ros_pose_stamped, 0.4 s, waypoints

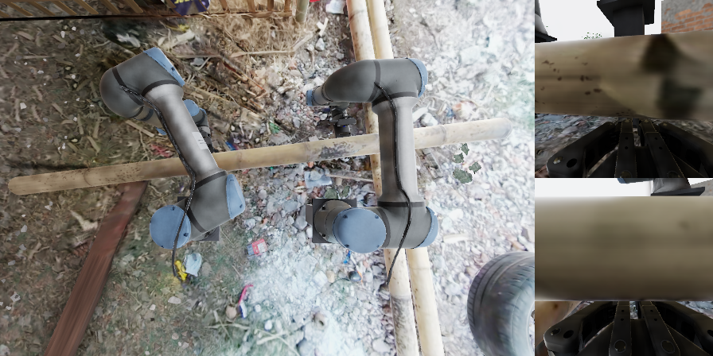R 288 -392 138, -98 -11 14, -12 99 -3, 9. L 225 296 120, -96 -26 9, -26 96 -3, 9. Camera 88 -20 1159, 9 2 -100, 1 -100 -2
right_pose: {position: {x: 0.2879, y: -0.3917, z: 0.1376}, orientation: {x: 0.027, y: -0.656, z: 0.056, w: 0.752}}
right_gripper: {position: 0.0087}
left_pose: {position: {x: 0.2253, y: 0.2961, z: 0.1200}, orientation: {x: 0.076, y: -0.670, z: 0.109, w: 0.730}}
left_gripper: {position: 0.0085}

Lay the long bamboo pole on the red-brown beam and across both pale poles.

right_pose: {position: {x: 0.2844, y: -0.4168, z: 0.1349}, orientation: {x: 0.030, y: -0.655, z: 0.062, w: 0.753}}
right_gripper: {position: 0.0083}
left_pose: {position: {x: 0.2121, y: 0.2689, z: 0.1166}, orientation: {x: 0.070, y: -0.667, z: 0.101, w: 0.735}}
left_gripper: {position: 0.0091}
